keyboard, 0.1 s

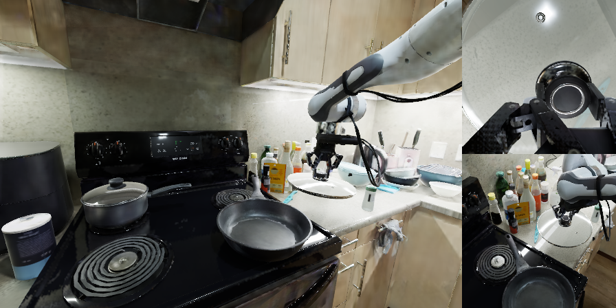R 381 233 744, -2 100 1, -99 -3 16, 47. Camera 365, 0 20 98, 100 -2 0

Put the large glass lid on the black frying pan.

> a9 r1 s7 x41
